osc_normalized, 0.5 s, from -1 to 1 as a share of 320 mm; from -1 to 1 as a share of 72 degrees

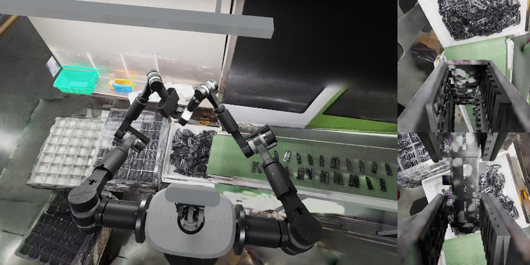R 543 113 578, 11 32 -94, 95 -31 0, 22. L 558 158 585, -10 -32 -94, 95 -30 0, 22. Camera -97 -20 1582, 49 3 -87, 11 -99 2

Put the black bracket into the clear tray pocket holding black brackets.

[0.003, -0.001, -0.001, -0.001, -0.001, -0.003, -0.13, 0.001, 0.001, -0.001, 0.001, 0.000, 0.004, 1.00]
